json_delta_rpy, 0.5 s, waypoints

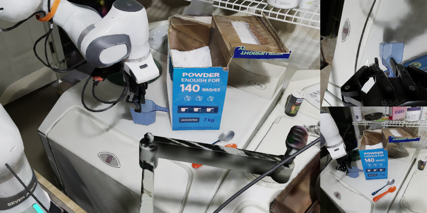R 397 -105 100, 13 4 -99, 92 36 14, 31. Camera -146 -599 706, 61 46 -64, 61 -79 0

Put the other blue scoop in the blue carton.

{"arm": {"position": {"x": 8.3, "y": 2.1, "z": -47.5}, "rotation": {"roll": 0.0, "pitch": 0.3, "yaw": 0.6}, "grip": 0.36}}
